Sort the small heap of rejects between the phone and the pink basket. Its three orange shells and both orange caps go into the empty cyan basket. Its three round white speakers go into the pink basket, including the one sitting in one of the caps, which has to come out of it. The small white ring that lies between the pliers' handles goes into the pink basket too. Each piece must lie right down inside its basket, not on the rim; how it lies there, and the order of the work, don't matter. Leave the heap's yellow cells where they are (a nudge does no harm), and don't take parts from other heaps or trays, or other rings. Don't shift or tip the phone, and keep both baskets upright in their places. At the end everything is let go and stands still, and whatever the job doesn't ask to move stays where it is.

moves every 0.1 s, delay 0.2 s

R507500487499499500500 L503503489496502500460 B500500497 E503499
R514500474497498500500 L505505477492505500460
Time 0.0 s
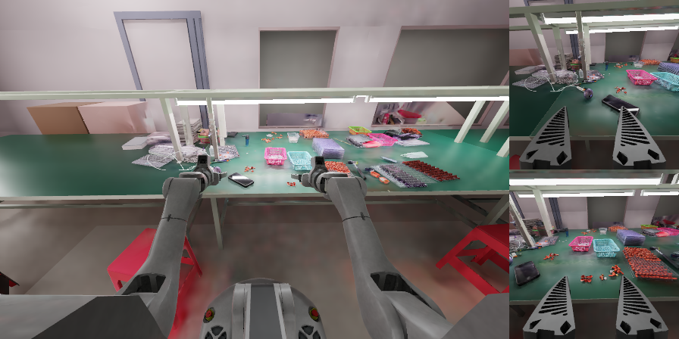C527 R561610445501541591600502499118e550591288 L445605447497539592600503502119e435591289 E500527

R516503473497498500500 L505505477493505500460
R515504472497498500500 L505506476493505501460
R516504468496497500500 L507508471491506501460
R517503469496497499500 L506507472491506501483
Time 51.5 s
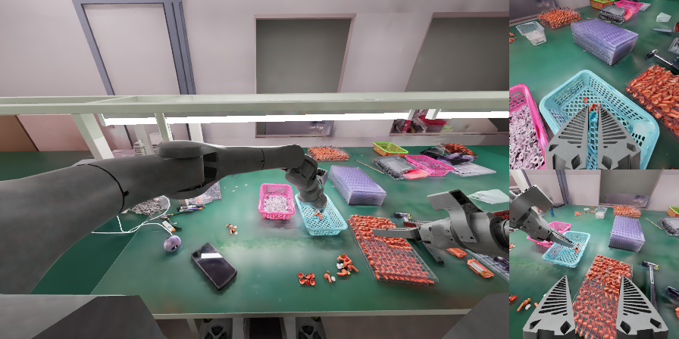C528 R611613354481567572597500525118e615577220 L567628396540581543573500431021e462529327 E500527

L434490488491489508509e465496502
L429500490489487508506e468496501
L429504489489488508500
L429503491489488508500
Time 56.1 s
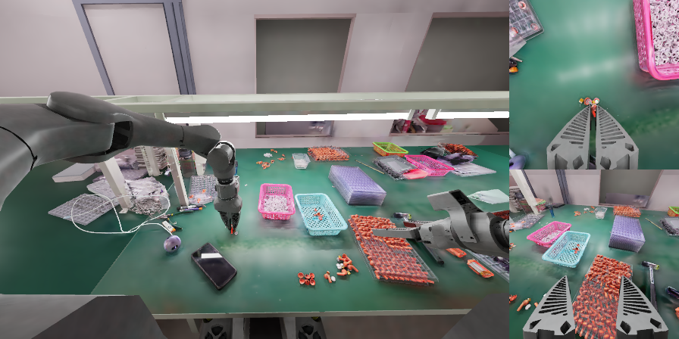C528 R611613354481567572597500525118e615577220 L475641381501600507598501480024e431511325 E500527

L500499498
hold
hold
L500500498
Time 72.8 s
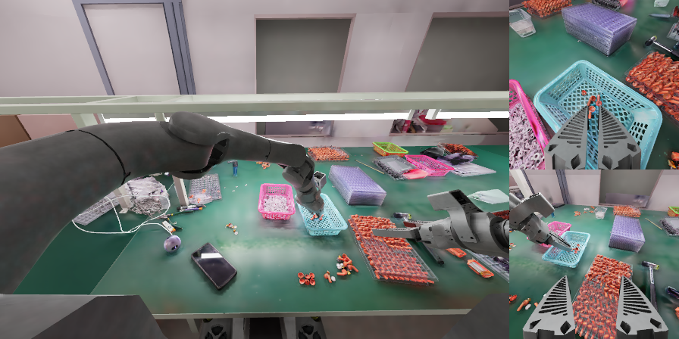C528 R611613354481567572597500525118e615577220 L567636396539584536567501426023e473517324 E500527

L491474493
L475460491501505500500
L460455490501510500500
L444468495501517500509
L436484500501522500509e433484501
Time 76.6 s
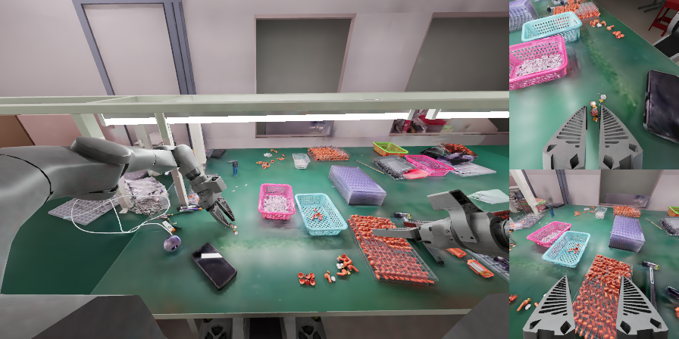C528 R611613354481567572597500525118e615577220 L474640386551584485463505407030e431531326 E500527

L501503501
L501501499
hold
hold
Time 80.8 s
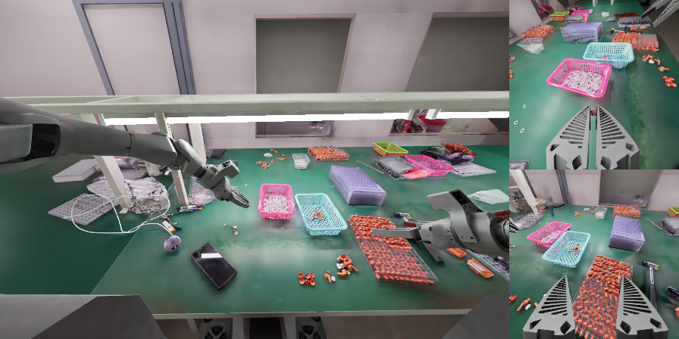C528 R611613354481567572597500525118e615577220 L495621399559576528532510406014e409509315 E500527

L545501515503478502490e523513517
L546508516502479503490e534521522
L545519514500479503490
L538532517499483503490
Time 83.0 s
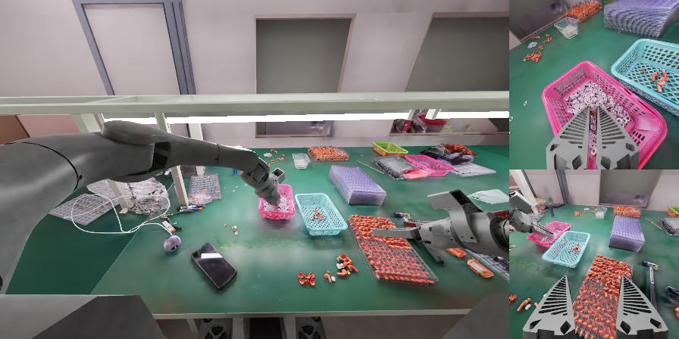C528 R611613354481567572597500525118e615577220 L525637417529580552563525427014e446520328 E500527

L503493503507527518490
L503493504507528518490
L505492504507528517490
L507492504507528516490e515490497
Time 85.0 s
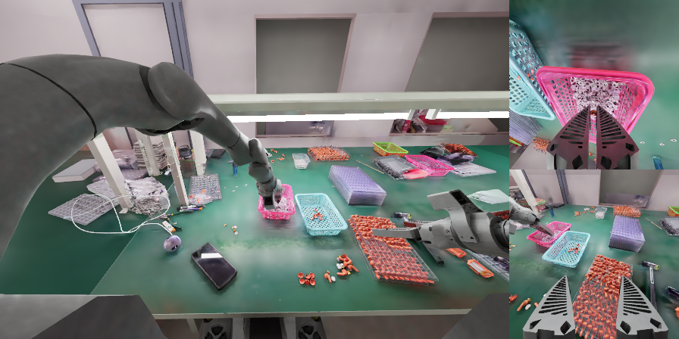C528 R611613354481567572597500525118e615577220 L524637417525584547404519518014e472506322 E500527

L502499498501504501490e494500502
L499501498
L500501499
L501501498
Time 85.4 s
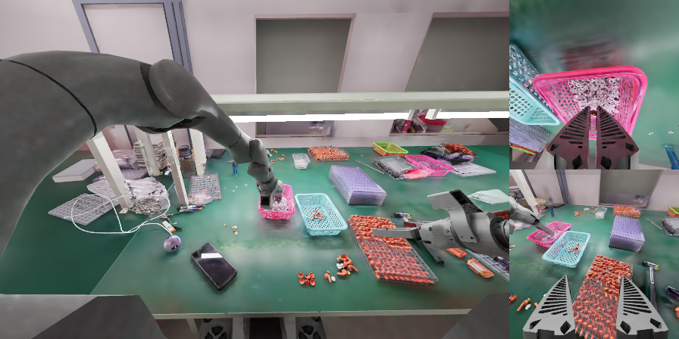C528 R611613354481567572597500525118e615577220 L525636417526584548405515526014e473505322 E500527

L501501498
hold
hold
hold
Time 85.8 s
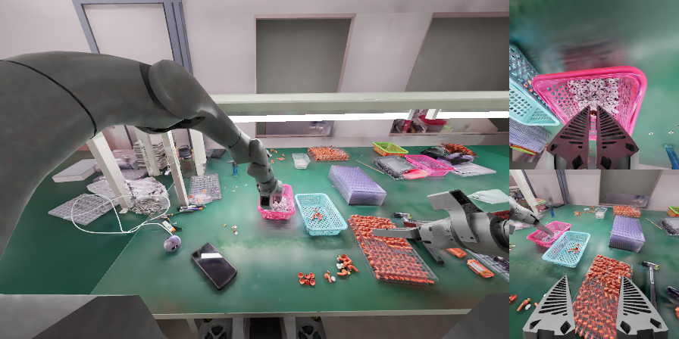C528 R611613354481567572597500525118e615577220 L525636417526584548405515527014e472504322 E500527

hold
L499488494498498499490
L498476490497496498490
L503459483495493495490
L509450476494490493490
L528463472494490493490
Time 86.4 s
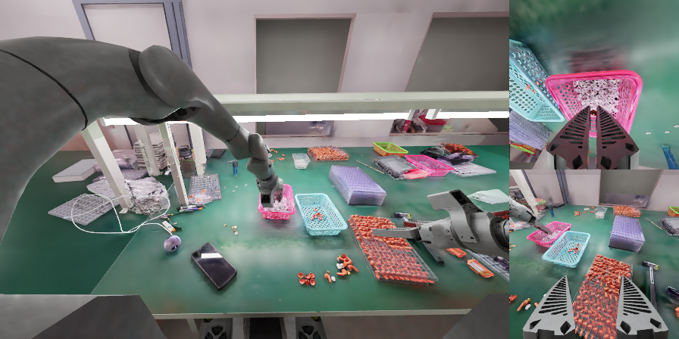C528 R611613354481567572597500525118e615577220 L526629412527585545404519521014e470498321 E500527

L544480472494490493490e501491496
L554494469493491493490e509504499
L552502469493491494490
L554505471494491494490
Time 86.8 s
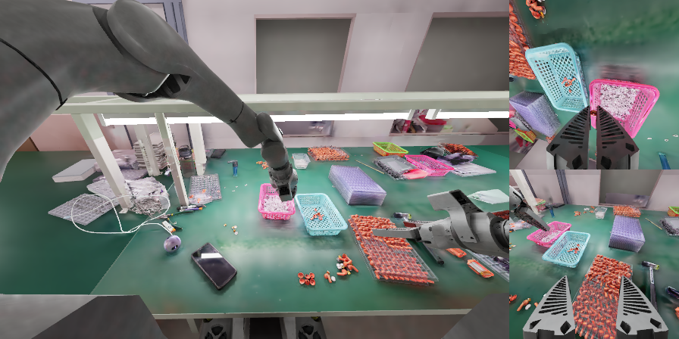C528 R611613354481567572597500525118e615577220 L542618399530586540405531506013e470491318 E500527

L556507471494491493490
L546526484495492494490e518536506
L536545496496492495490e519553509
L519549503497493497504
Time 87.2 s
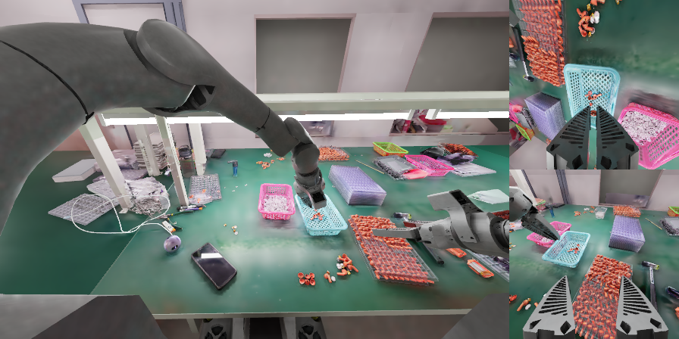C528 R611613354481567572597500525118e615577220 L565621388534586537408539493013e477498318 E500527

L512540504498496499500
L504521505499498500514
L501509500499500500510e499511502
L499502500500500500506e496504503
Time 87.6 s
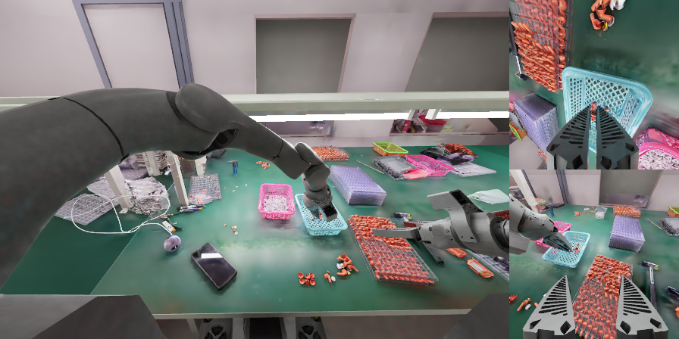C528 R611613354481567572597500525118e615577220 L570635390534587536410542486016e482511319 E500527

L498502501
L499501501
L499500502
L499500502
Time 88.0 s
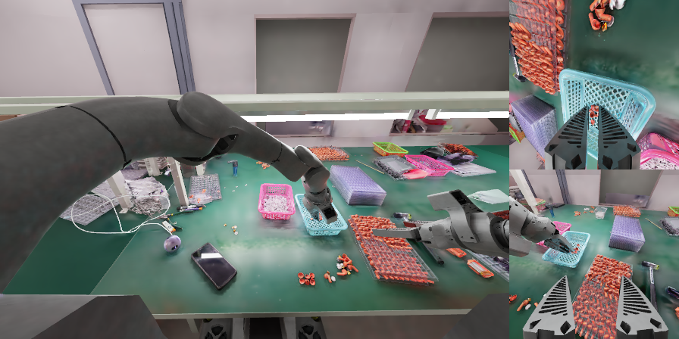C528 R611613354481567572597500525118e615577220 L570636390535587536410542486022e482513320 E500527

hold
hold
hold
L496486496
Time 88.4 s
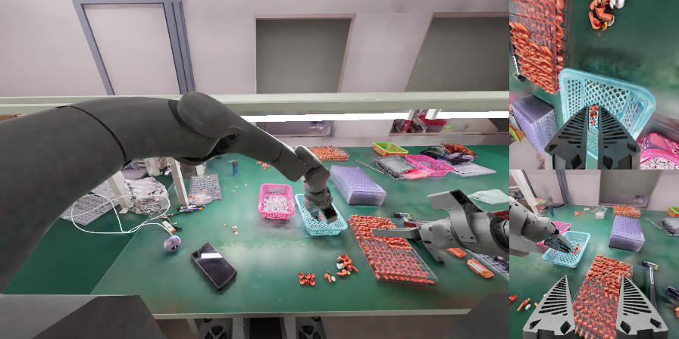C528 R611613354481567572597500525118e615577220 L570636390534587536410541486022e481511320 E500527

L492472492
L473460489498495502500
L454457487495490504500
L438471491492486506500e458468505
L430488494490482506500e460483506
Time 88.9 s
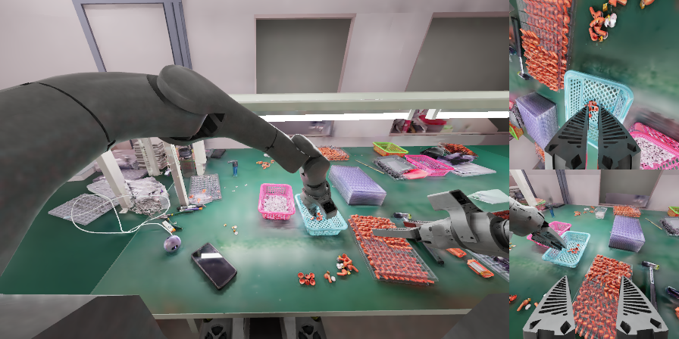C528 R611613354481567572597500525118e615577220 L560624384529589534410538478022e473502321 E500527

L425501494488480506500
L426501493487481506500
L426501494487482505500
L426502493487482504500
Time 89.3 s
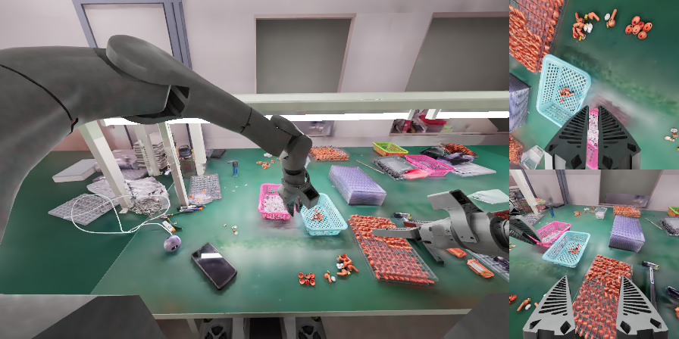C528 R611613354481567572597500525118e615577220 L532622381513596524416524451022e459494322 E500527

L426502493486482503500e460503503
L427502493486482503500e460507502
L432515492488485501500
L437527492490489500500
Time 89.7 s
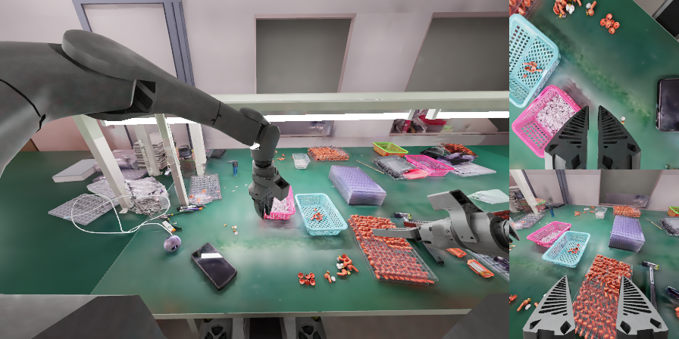C528 R611613354481567572597500525118e615577220 L498624378502600506432506427022e444495323 E500527

L453532492494494500500
L470530495497498499500
L488518497
L497507498
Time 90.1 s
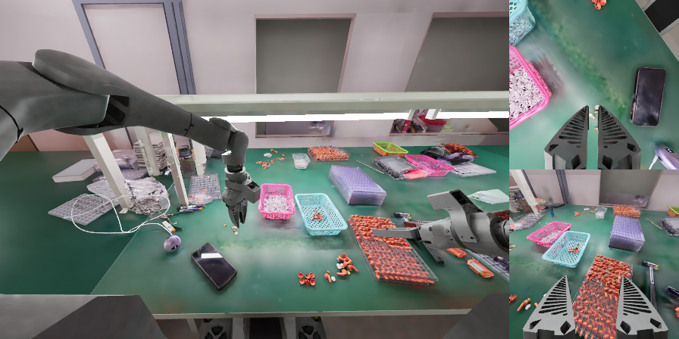C528 R611613354481567572597500525118e615577220 L482634376502600499438500421022e435499323 E500527

L502500501
hold
hold
hold
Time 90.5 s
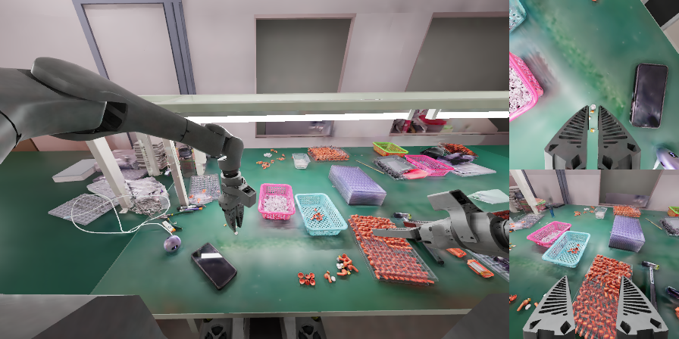C528 R611613354481567572597500525118e615577220 L481636376502600498438500421022e434501324 E500527

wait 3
L500507500
L499512501
L499513500
L499510499
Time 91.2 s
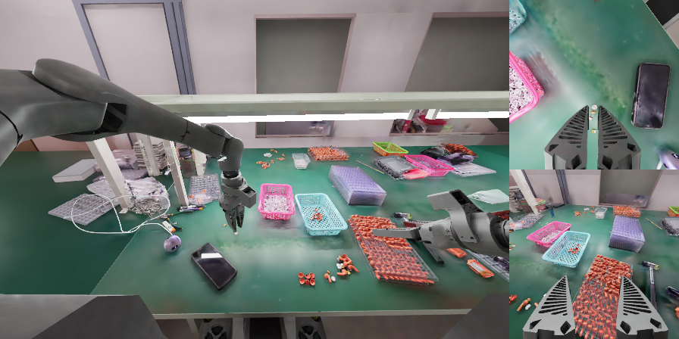C528 R611613354481567572597500525118e615577220 L481638376503600499438501421022e434502324 E500527

L499509499
L499507499
L499507499
L499507499
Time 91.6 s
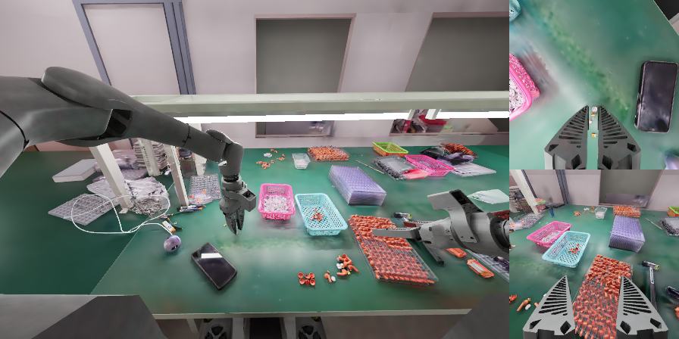C528 R611613354481567572597500525118e615577220 L481641376503600499438501421022e435504325 E500527

L499506499
L500504499
L500503500
L499503500
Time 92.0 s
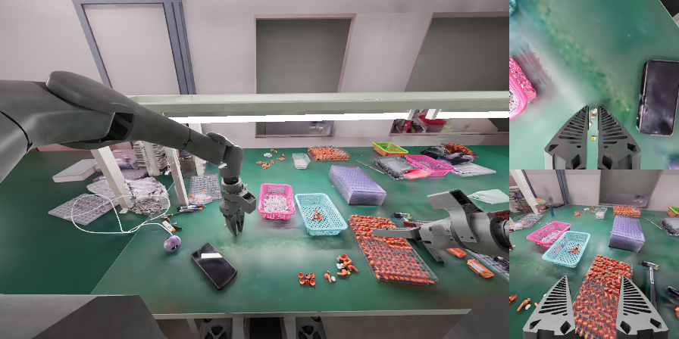C528 R611613354481567572597500525118e615577220 L481643376503600499438501421022e435505325 E500527

L499502499
hold
hold
hold
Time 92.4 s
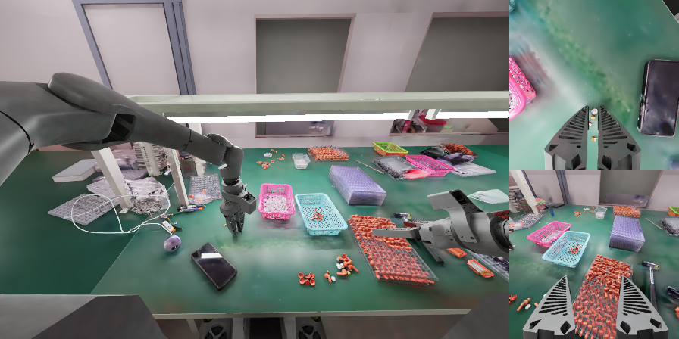C528 R611613354481567572597500525118e615577220 L481643376503600498438501422022e435506325 E500527

hold
hold
hold
hold
hold
L499501501
L498501501
L498501501
L498501501
L498501501
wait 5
L499502501500500501495
L499502501500500501495
L498502500500499501491
L497502499500499500492
L498502499500500500493
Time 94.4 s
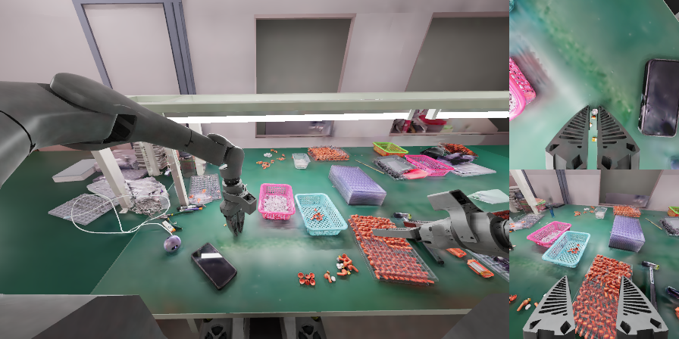C528 R611613354481567572597500525118e615577220 L481644377503600499438501422012e435506325 E500527

L498501498
L499500499
hold
hold
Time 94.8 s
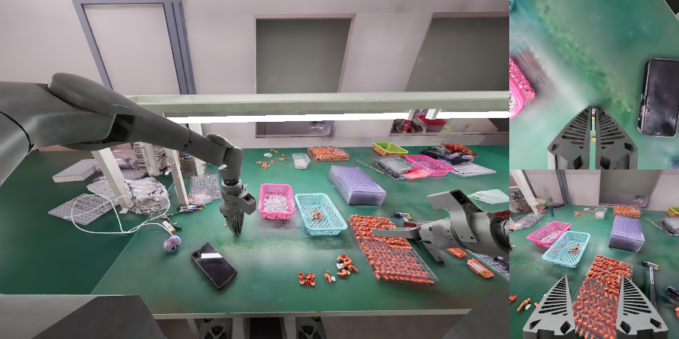C528 R611613354481567572597500525118e615577220 L481643376503600499438501422008e435504325 E500527

L501485500500499500500
L502471502
L519457516503491495500
L535451528506483490500
L542459536508480488500
L543470537509479488500
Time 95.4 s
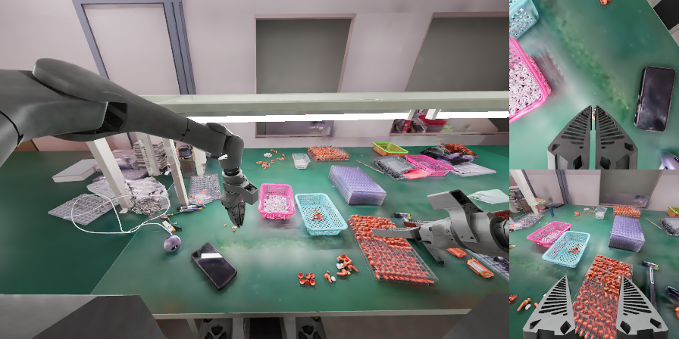C528 R611613354481567572597500525118e615577220 L488630382509600503448508415008e434500324 E500527

L543484536509478489500
L543493534509479490500
L543499534509479491500
L542500533509478492500
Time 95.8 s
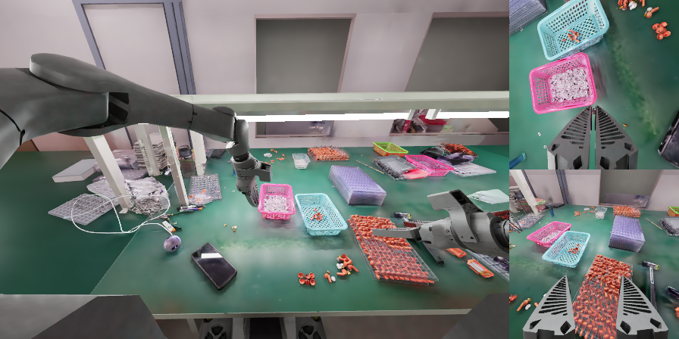C528 R611613354481567572597500525118e615577220 L505621398522595522478527406008e436501324 E500527

L538519532508482494500e529539512
L536538531506485496500e538550511
L523548519502492498500
L515544508
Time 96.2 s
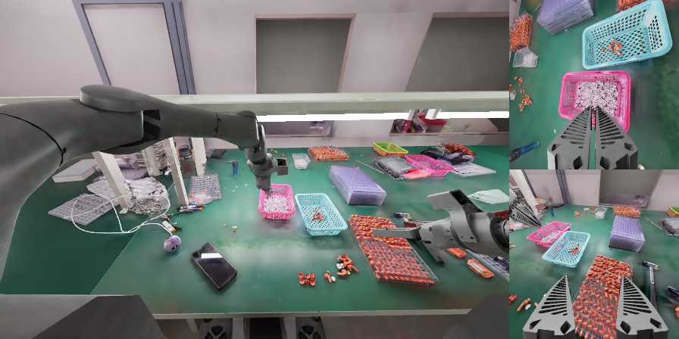C528 R611613354481567572597500525118e615577220 L520625414522589541506540409008e445511327 E500527

L508523504499500499513
L506508499499500499513
L504500499500500500509
L504499499
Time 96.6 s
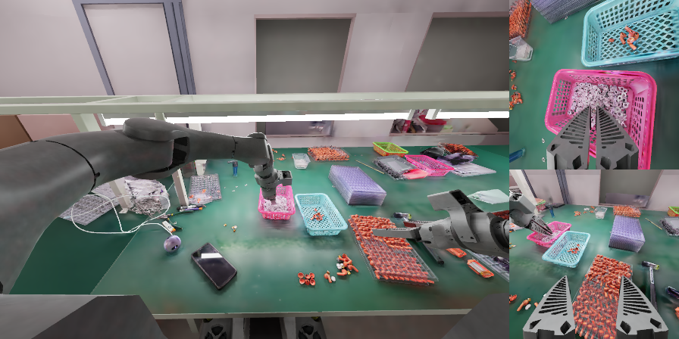C528 R611613354481567572597500525118e615577220 L523636416522589541508540409018e453521328 E500527

L502499500
hold
hold
hold
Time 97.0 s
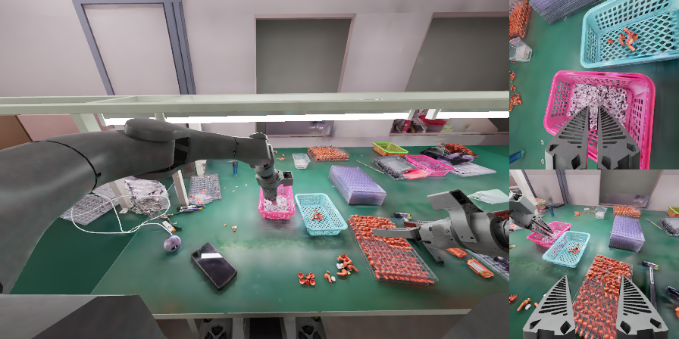C528 R611613354481567572597500525118e615577220 L524636416522589541508540409019e453519328 E500527

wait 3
L498487495
L496475491
L482463482496501502500
L469458474493501504500
L454472470487501507500
L444489467483501509500
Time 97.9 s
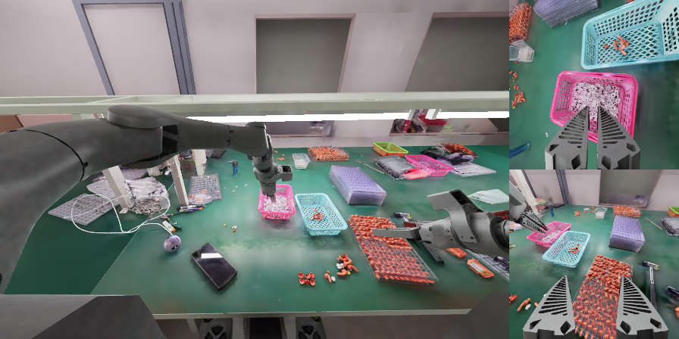C528 R611613354481567572597500525118e615577220 L518624409520591536506535407019e448512328 E500527

L442498469482500509500
L443501470482500509500
L448515472486500507500
L454526475490500505500e483512502
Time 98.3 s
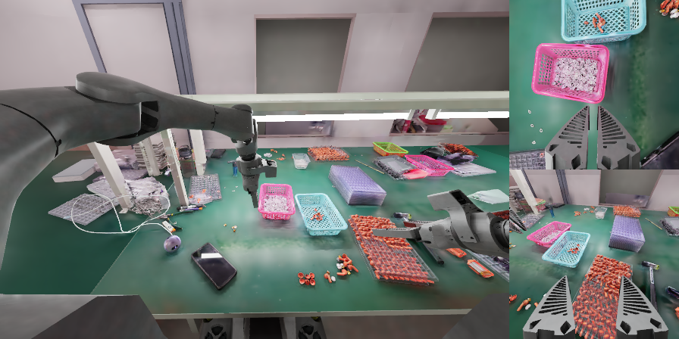C528 R611613354481567572597500525118e615577220 L495624394507599510503509400019e443504326 E500527

L466531479494500503500e480517502
L478531483497500501500
L490518491
L495507496
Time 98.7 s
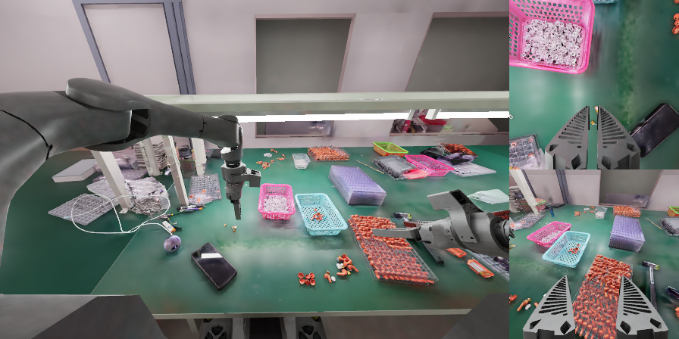C528 R611613354481567572597500525118e615577220 L481635386503600501503501400019e439507326 E500527

L498502499
L498501499
L498501499
L498501499
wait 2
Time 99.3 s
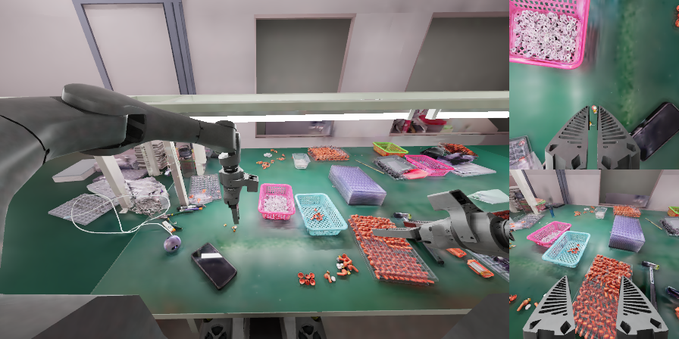C528 R611613354481567572597500525118e615577220 L480636385502600501503501400019e437508326 E500527

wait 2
L500504501499496500500
L499509501499492499500
L502511500499490499500
L501510499499490499500
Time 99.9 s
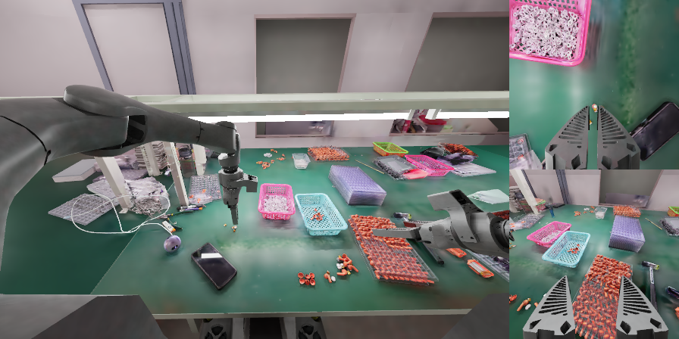C528 R611613354481567572597500525118e615577220 L479637386502600501508501400019e437509326 E500527

L502507499500493499500
L502506498
L503506497
L503506498
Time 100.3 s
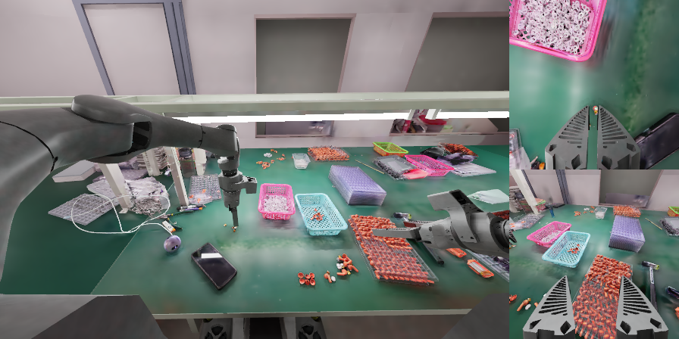C528 R611613354481567572597500525118e615577220 L479640387502600502517501402019e438512327 E500527

L503506498
L504504499
L505503499
L504502500
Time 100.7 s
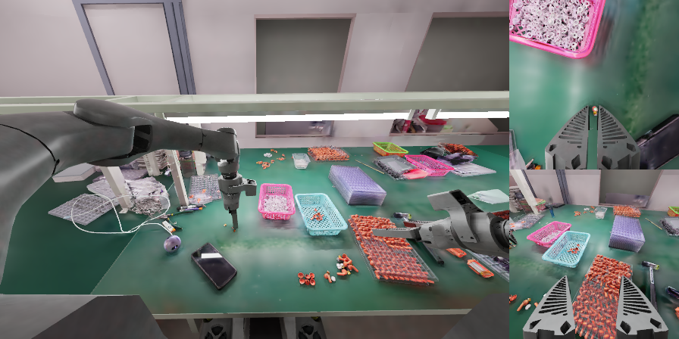C528 R611613354481567572597500525118e615577220 L478643386502600501518501402019e438514327 E500527

L504501500
L505500500
L505499500
L504499500
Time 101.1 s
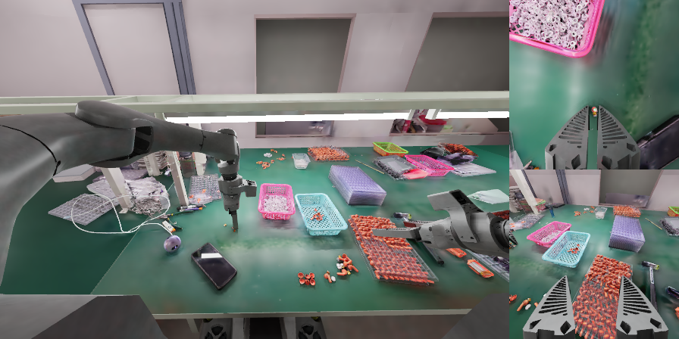C528 R611613354481567572597500525118e615577220 L478643386502600501518501402019e438514327 E500527

L503500500
L502500500
hold
hold
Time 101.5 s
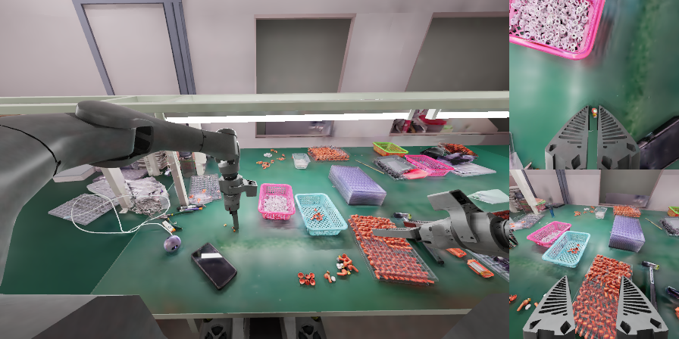C528 R611613354481567572597500525118e615577220 L479643386503600501518501402019e438514327 E500527

hold
hold
hold
L500501500
L500502500
L500502500
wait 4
L500502500500500501495
L500502500500500501495
L499502499500500500491
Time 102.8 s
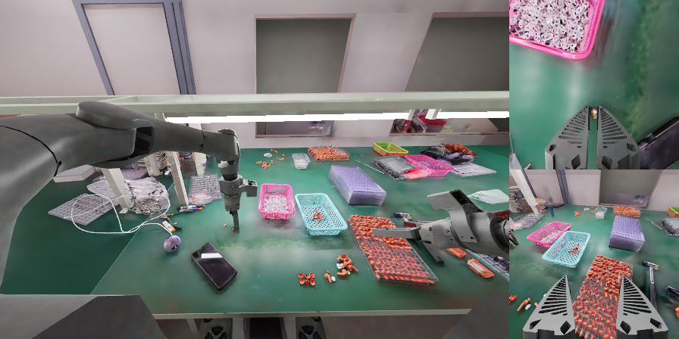C528 R611613354481567572597500525118e615577220 L480643386503600501518501402018e438514327 E500527

L498502499499500500493
L499502499499500500495
L499501498
L499501498
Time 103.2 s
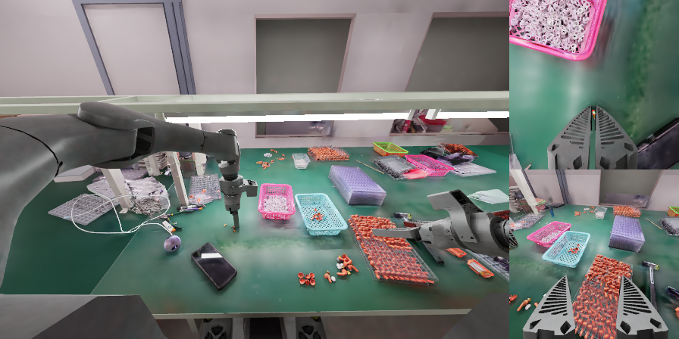C528 R611613354481567572597500525118e615577220 L480644386503600501518500402008e439515327 E500527

L499501498
L499501498
L499501499
L499501499
L499501498
L501501499
L502500499
L504500500
L505500500
L504499500500500500514
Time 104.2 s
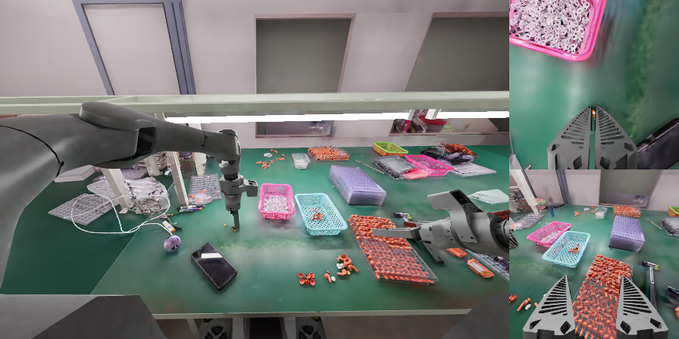C528 R611613354481567572597500525118e615577220 L480644386503600501518500402007e439515327 E500527

L502498500500500500514
L502498500500500500510
L500500500
L500500500
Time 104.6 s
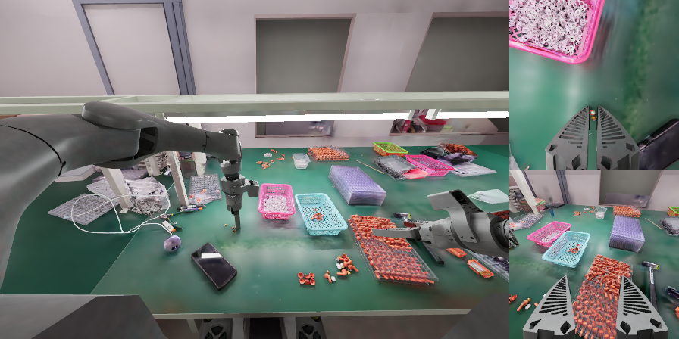C528 R611613354481567572597500525118e615577220 L481643385503600500518499402018e440515328 E500527

hold
hold
hold
L499498500
